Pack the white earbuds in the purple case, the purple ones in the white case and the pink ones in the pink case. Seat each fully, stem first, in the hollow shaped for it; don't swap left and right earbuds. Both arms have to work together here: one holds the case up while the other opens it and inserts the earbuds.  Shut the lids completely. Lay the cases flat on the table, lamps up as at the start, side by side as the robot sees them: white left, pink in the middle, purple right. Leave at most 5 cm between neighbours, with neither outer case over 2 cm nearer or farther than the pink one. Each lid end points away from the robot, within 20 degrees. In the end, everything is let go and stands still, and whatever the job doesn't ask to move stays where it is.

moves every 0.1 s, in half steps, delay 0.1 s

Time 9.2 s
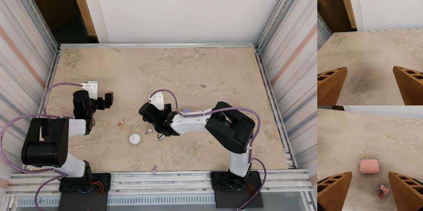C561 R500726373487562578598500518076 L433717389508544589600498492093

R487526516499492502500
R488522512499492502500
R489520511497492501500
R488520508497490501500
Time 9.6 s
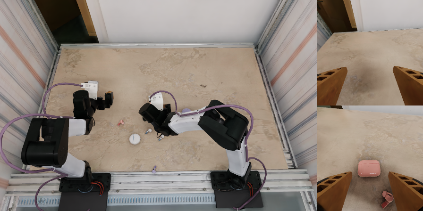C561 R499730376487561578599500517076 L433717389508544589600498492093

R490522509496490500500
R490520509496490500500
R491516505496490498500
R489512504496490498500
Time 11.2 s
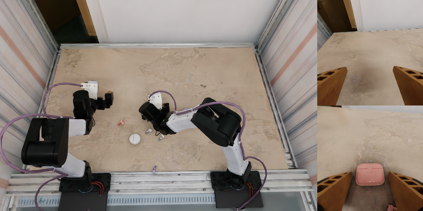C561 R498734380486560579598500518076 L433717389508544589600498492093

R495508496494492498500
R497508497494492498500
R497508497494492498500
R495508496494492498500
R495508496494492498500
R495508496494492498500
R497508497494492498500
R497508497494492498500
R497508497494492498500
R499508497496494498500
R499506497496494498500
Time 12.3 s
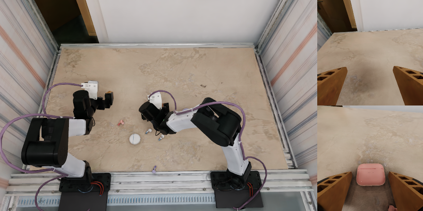C561 R498734379485560578598501519076 L433717389508544589600498492093

R499506497496494498500
R499506497496494498500
R499506497496494498500
R499506497496494498500
R499506497496494498500
R501506498
R502504496
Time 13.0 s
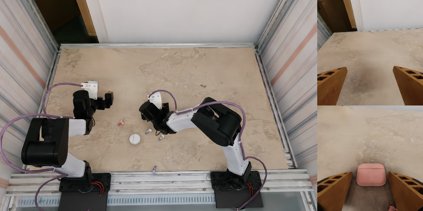C561 R498735380483561577598501520076 L433717389508544589600498492093

R502504496
R502502496
R502502496
R505506493
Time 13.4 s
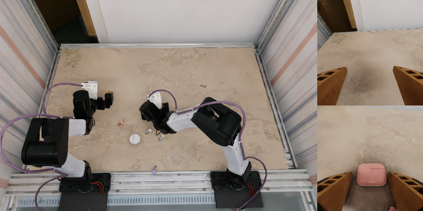C561 R497735379483562577598501521076 L433717389508544589600498492093

R510508491
R508508491
R510510491
R508508491499500497460
R510508491499500497460
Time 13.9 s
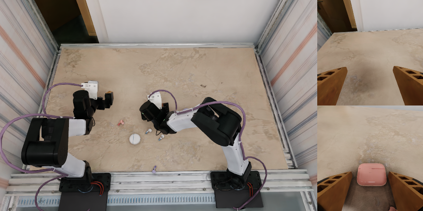C561 R497735379483561577598501521068 L433717389508544589600498492093

R510508491499500497460
R510508491499500497460
R510508491499500497460
R510508491
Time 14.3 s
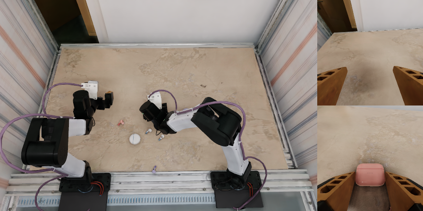C561 R497735380483561577598501521060 L433717389508544589600498492093

R510508491
R510494491 L505496509493496495491
R510480491 L508492517489494489491
R506462492 L516478529480486481477
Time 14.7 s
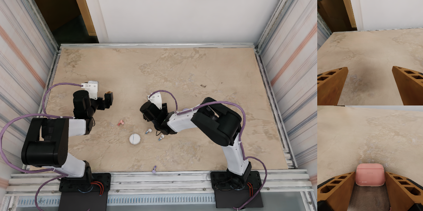C561 R497735380482561577598502521060 L433717389508546589600497492087

R503444493500498496490 L522466535476480475482
R477424499511492500490 L523458527469474471472
R449404508521486507490 L520456513462470471480
R422396515534480512490 L517452492457464473470
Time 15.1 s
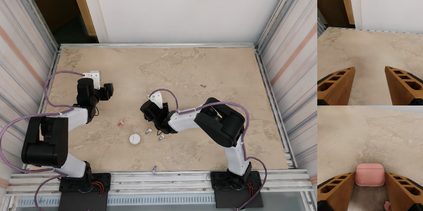C561 R498733379483562577597499523060 L438711396509553584599486499054

R397388517544476519490 L518444477456462475480
R384378516553474525490 L514438456456460477470
R384378518556476526490 L508434440457456479479
R387384515557478524490 L500424419455454483481
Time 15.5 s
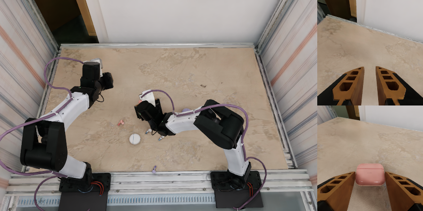C561 R486723379469549582593499536060 L444700397506566575595474516014

R392390513555480524490 L495416404455452487492
R403394509551484522490 L488422397460456492500
R413394506546486524490 L478434393465458496500
R422398504544488523490 L472446392465462500500
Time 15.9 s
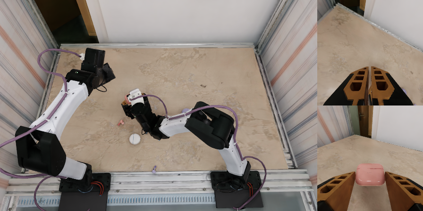C561 R472714380456528585588496547060 L447685389500577564588469536000

R442416503533492520490 L472466414472470503500
R433414500536488522490 L470456411479470504500
R420406494540484524490 L468448402478470506500
R406398490548478525490 L469440409482472506500
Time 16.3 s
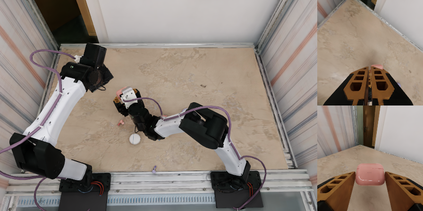C561 R464706381450512586586493551060 L446679378494584554582474551000

R403396483550476526490 L469442419489476506500
R425410483541478522490 L467468436491480507500
R429408478543478523490 L473486451491486507500
R430408476545478521490 L477490466494490508500
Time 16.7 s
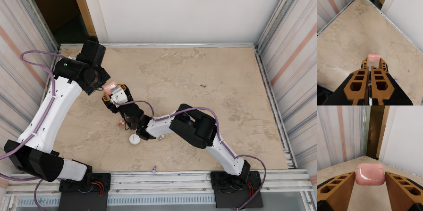C561 R452697382443493582582488556060 L444672370490587549577476559000

R440420477538480518490 L482488477497494507500
R447428471539482517490 L484484482499494506500
R453430467539482517490 L486484483502494505500
R458436471532484516490 L485484485502494505500
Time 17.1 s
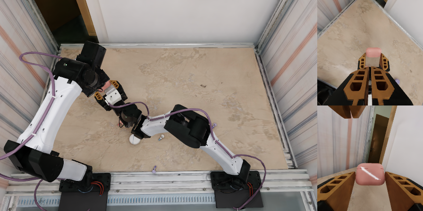C561 R444689381439476575579482559060 L444672369488588547576478561000

R465444470529486514490 L485486485501496507500
R471448470525488513490 L485486485501496507500
R477454473520488513490 L482492490501496507500
R481464474515490511490 L480498496500496504500
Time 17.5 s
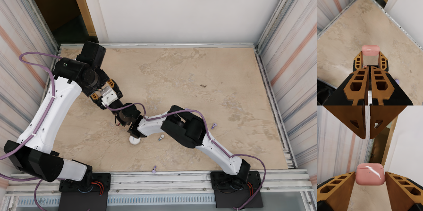C561 R441686380437468571578479559060 L444672369488588547576478561000

R483470478511490509490 L478502499500496504500
R484474480509492510490 L480504500500498504500
R484476480507492509490 L479508504500498504500
R486476481507492509490 L481512505
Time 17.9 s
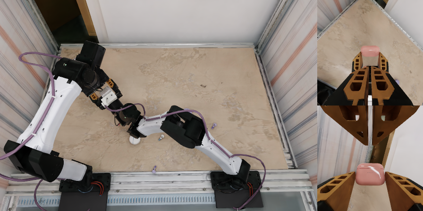C561 R441685379437465569577478559060 L443673369488587547576478561000

R486476481507492509490 L482514507
R486476481507492509490 L483514508
R486476481508492508490 L485510504
R486478483508492508490 L488506502
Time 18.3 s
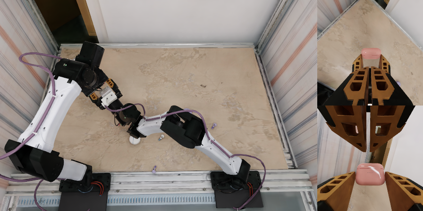C561 R441685379437465569577478559060 L442674371487587547576478562000

R486478483508492508490 L489504500
R486478483505492509490 L490504498
R486478483505492509490 L490506498
R486478483505492509490 L490506498
R486478483505492509490 L490506498
R486478483505492509490 L489506495
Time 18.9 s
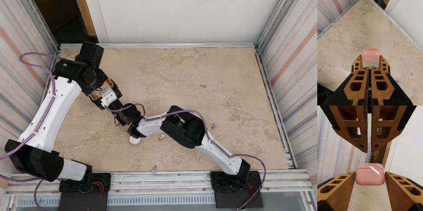C561 R441684379437465569577478559060 L442674371487587548576477561000

R487480484506494507490 L489506495
R492488488504496506490 L491504496
R496494494 L493502497
L493502497
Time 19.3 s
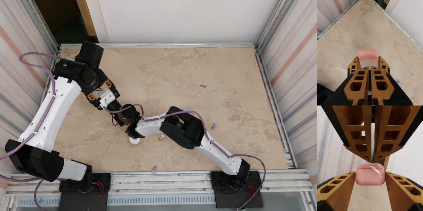C561 R439682377436461567576479561060 L441674371487587547576478561000

L493502497
L493502497
L493502497
L495502496
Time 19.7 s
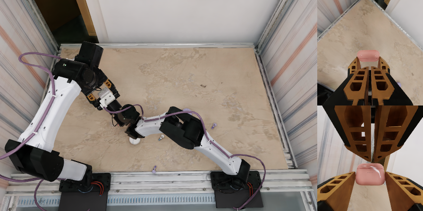C561 R439682377436461566576479561060 L441674371486587547576478561000

L497502497
L499502497
L499502497
L499502497
L499502497
L497502497
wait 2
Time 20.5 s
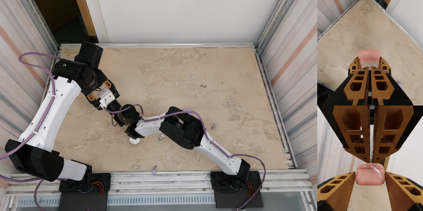C561 R439682377436461566576479561060 L440675371486587547576479562000

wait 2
L494512508
L488526519500500496500
L487528525
L491522531501504494500
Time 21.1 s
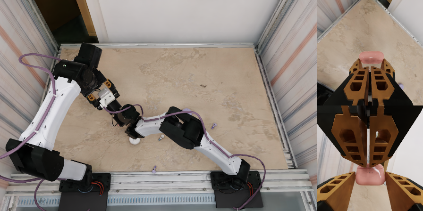C561 R439682377436461566576479561060 L438678371485588545575480563000

L500510530502506494500
L500510530502506496500
L502510525
L501506524
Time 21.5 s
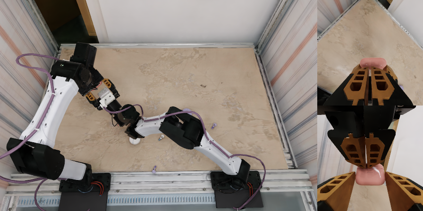C561 R439682377436461566576479561060 L436679374487588546575478562000

R502496501 L500504526
R502494501 L497500527
R503492499 L496498529
R503488499 L496494531
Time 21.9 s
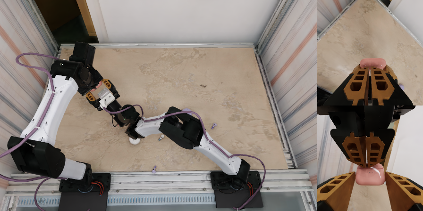C561 R439684377436462567576478561060 L436680374488589544576479561000

R503486497 L495490533
R505484498 L495488533
R503484497 L495490533
R503484497 L496492529
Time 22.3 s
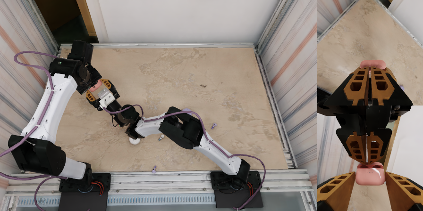C561 R439684377436463567576478561060 L434679376488588545576479562000

R503484497 L499492528
R503484497 L501490524
R505482498 L502486520
R505484498 L504480515
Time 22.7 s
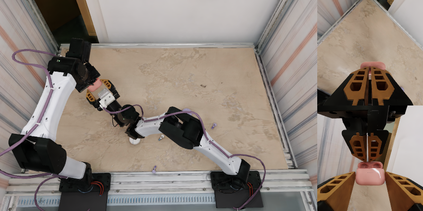C561 R439684377436463567576478561060 L433678378487588546576479562000

R503484497 L508472508
R503488499 L506468501
R501492498 L505478498
R500492500 L506490496
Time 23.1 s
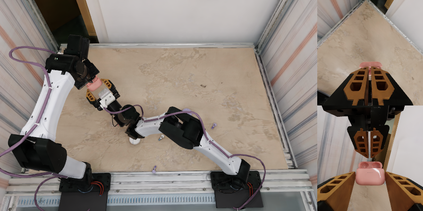C561 R439683377436461566576479561060 L433674379488587548576477561000

R500492500 L505498498494500498500
R500494500 L505500498
R500492500 L506498501
R500494500 L506498502
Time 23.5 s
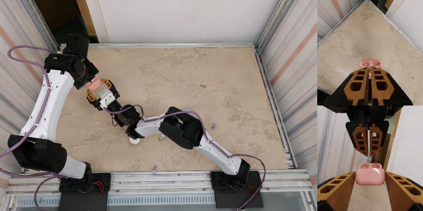C561 R439683377436461566576479561060 L433674378487587548576478561000

R500492500 L506498502
R500492500 L507498503
R500494500 L506498502
R500494500 L506498502
R500492500 L506498502
R500492500 L506498502
R500494500 L506498502
R500494500 L506498502
R500494500 L504500502
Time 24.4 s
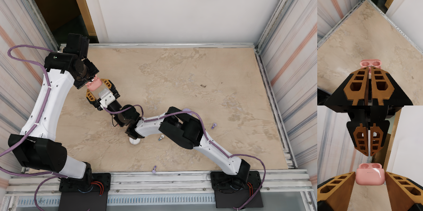C561 R439683377436461566576479561060 L433674378488588547576478561000

R500494500
R500494500
R500494500
R500494500
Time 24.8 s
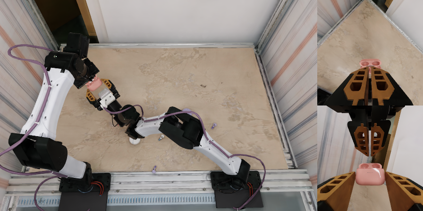C561 R439683377436461566576479561060 L433674378488588546576478561000

R500494500
R500494500
R500494500
R500494500
R500494500
R500494500
R500494500 L499486497
R500494500 L498472495
R500494500 L494462493
R500494500 L492462488
R500496500 L491468485
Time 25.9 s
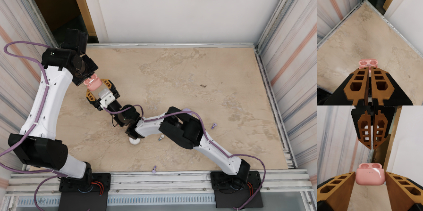C561 R439683377436461566576479561060 L433667378489587549575476561000

R500496500 L490472483493500501500
R509504510494500493490 L491484485493502501500
R518514519489502489490 L492498488493502501500
R536530533479504482490 L496508489495502502500
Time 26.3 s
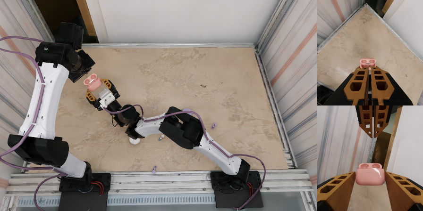C561 R439683377436462566576478561060 L432663378489587548575475562000

R554548547472506479490 L497508492
R550550545473506482490 L498506495
R550552556475506483490 L505522498491510505514
R546554561476506485490 L515538500486518507508
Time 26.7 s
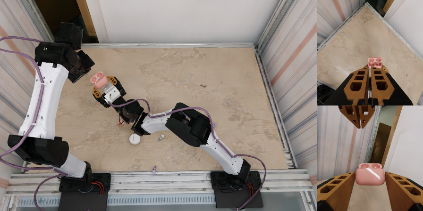C561 R446686383435474572576478561060 L432663377489587547575476562003

R548558562477504483490 L521550502483524508505
R547546574481504488490 L528562501479530508500
R542534581486502492490 L534568502478534510500
R534522582490500498490 L538566503479536508505
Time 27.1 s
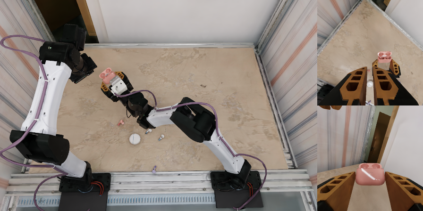C561 R453691394436485575576477560060 L434670377490591541581483557007

R532510583493498501490 L538566503481538509511
R527510583495498502490 L536564502482538507509
R527528579494496499490 L536562502483538508500
R531546581491496496490 L539562501483538508507
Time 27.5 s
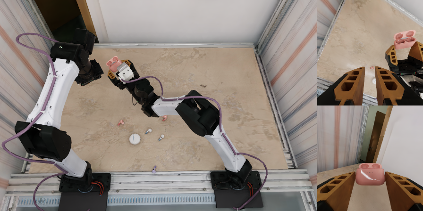C561 R459684408437481575577478559060 L438678377493595532589492545017

R532566583488496493490 L538564499484538506507
R532580583486498492490 L536564496482538506500
R534584582486498492490 L538572492480540507506
R538582579485498494490 L541578489478544506506
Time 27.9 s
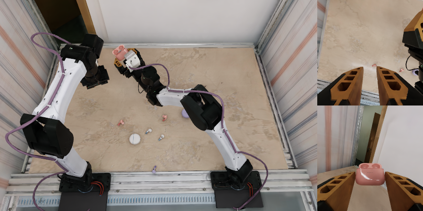C561 R465683420437481575577478559060 L443686376494597524595498532025

R527576559487496494490 L535564489482538506500
R522572546487496494490 L535566484481540503507
R515570537487496494490 L536570481481544505507
R506568527489498495490 L540584472476548505505
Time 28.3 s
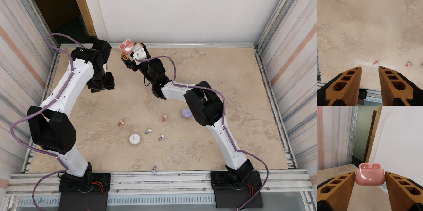C561 R470684428436482575577478560060 L447695374495599516599502516034

R504570521488500497490 L542592468472552503500
R502572516488500497490 L540590463472552503500
R503574514486500496490 L539586460473552502500
R503570514488502497490 L538584453471554501500
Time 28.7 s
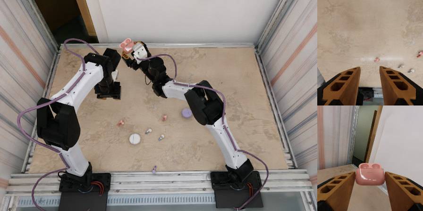C561 R470684429435482574576478561060 L452706371495600505600505496035

R504568515488502497490 L534580451472552499500
R504568515488502497490 L524562460478540499500
R504568515488502497490 L518556464483532499500
R504568515488502497490 L515550470486528498500
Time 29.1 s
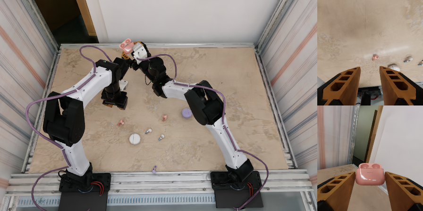C561 R470684428435483574576478561060 L456716366494600495597504476035

R504568515489502495490 L514552467486524498500
R504568515489502495490 L512550466486522498500
R505560513491502496490 L511542470487520499500
R506548511492502499490 L508536475489516500500
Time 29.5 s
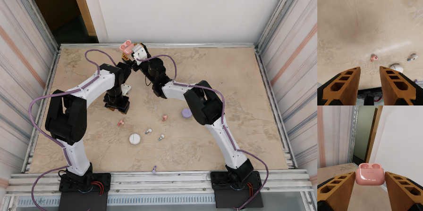C561 R470687429435485574576478562060 L457721364494599492595503468035

R504540511494502499490 L507536479491512501500
R505540509494502499490 L503536477491510501500
R505540509494502499490 L504538476491508501500
R505540509494502499490 L503536477491508501500
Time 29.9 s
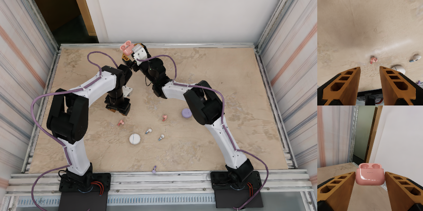C561 R470688429435485574576478562060 L458724364494599491594502466035

R505540509494502499490 L503532477491508501500
R505540509494502498490 L503526477491508501500
R505540509494502498490 L503520477492508499500
R505536509 L502518475491508501500
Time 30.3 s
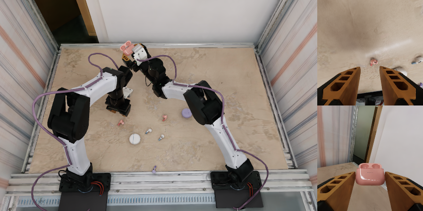C561 R470689429435485574575479562060 L458726364494599491594502466035

R505530509 L502518475491508501500
R506528507 L500518474491508501500
R504526506 L500518474491508501500
R504526506 L500518474491508501500
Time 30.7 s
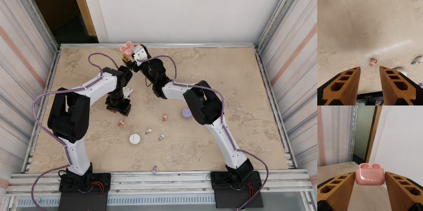C561 R470689429435486575576479562060 L458726364495599491594502465035

R504526506 L502516475491508501500
R504526506 L502516475491508501500
R504528506 L502516475491508501500
R504524506 L502516475491508501500
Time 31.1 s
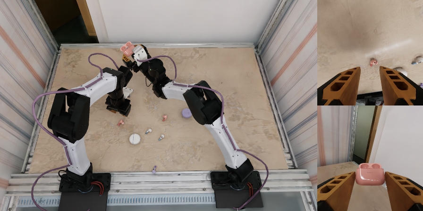C561 R470691430435487575575479562060 L458726364495599491594502465035

R504516506 L502516475491508501500
R503506503 L501514478491506501500
L500508485494504499500
L499504491
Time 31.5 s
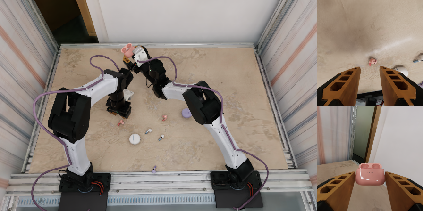C561 R470693430435488575576479562060 L458728362494599489593501463035

L499502493
L498502495
L498502495
L498502495
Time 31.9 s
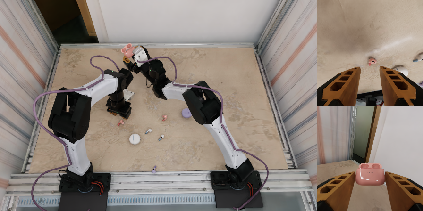C561 R470693430435488575575479562060 L458728361495599488593501462035

R502496501 L498502495
R502494501 L498502495
R500494500 L498502495
R500494500 L498502495
R500494500 L499502497
R500494500
R500494500
R502494501
R500494500
R500496500
R500496500 L500510496499506502500
R500496500 L503520493499512502500
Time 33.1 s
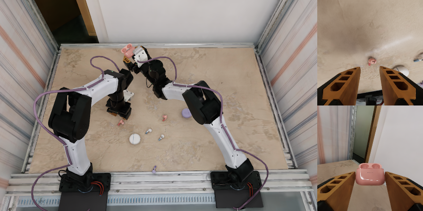C561 R470693430435488575576479562060 L458728361494599487592500462035

R500496500 L504530491500516500500
L506532496502516501500
L505526504504512500500
L507520509507510499500
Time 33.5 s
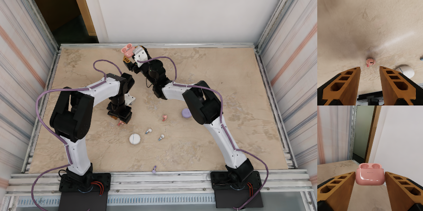C561 R470693430435488575576479562060 L458732358493599485590500456035

L506518511507506499500
L505518509506504501500
L505518509506504501500
L503520508506502501500
